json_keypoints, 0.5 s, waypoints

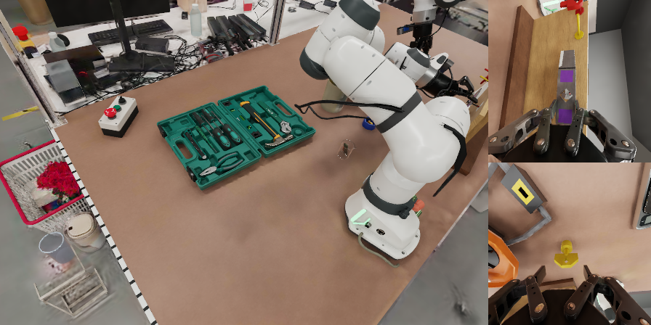R 327 -327 117, -46 3 -89, -9 -100 1, 83. L 27 -32 188, -87 -41 -28, -28 -7 96, 44. Camera -51 1145 757, 46 -46 -76, -63 -77 8
{"right": {"points": [381.8, -330.2, 223.5, 331.5, -275.3, 116.2, 322.3, -377.9, 117.5]}, "left": {"points": [130.9, 17.0, 221.6, 17.9, -34.5, 218.2, 35.9, -29.9, 156.8]}}

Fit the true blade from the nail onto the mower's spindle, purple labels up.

{"right": {"points": [381.7, -330.4, 223.8, 331.5, -275.4, 116.5, 322.2, -378.1, 117.8]}, "left": {"points": [128.2, 15.9, 210.1, 9.8, -37.2, 226.3, 38.5, -30.4, 127.0]}}
